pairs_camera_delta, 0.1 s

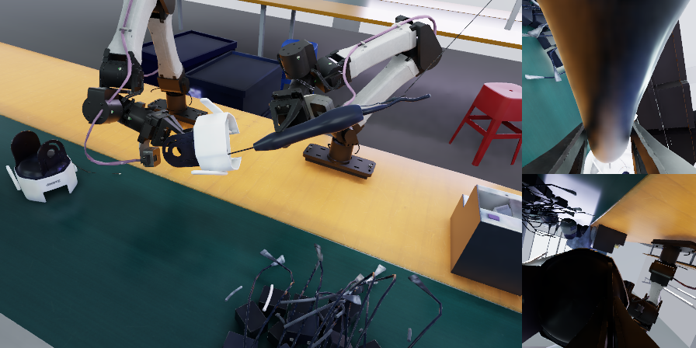R -167 -72 809, 90 44 0, 14 -29 95, 3. L 45 -79 738, -30 73 -61, -36 -68 -64, 35. Camera 580, 7 -81 -58

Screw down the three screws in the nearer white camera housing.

R: position x=+0 y=+0 z=+0 grip=-3 | L: position x=-3 y=+0 z=-1 rotation rx=-0.1 ry=-0.6 rz=+0.2 grip=-35
